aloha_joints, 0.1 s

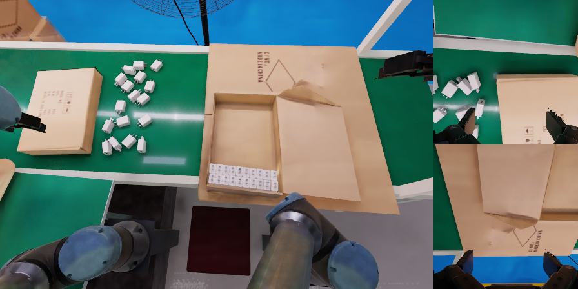R joints 46 -127 111 -95 -70 -40, 377 -356 427, 48 2 -87, -1 100 2, 88. L joints 112 -111 122 -111 -94 20, 301 553 248, 16 0 -99, -5 100 0, 88. Camera 70 -6 778, 37 4 -93, 6 -100 -2
[1.955, -1.929, 2.130, -1.929, -1.639, 0.349, 1.00, 0.797, -2.212, 1.934, -1.665, -1.216, -0.692, 1.00]

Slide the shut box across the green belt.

[2.085, -1.772, 2.131, -1.986, -1.609, 0.463, 1.00, 0.797, -2.212, 1.934, -1.665, -1.216, -0.692, 1.00]
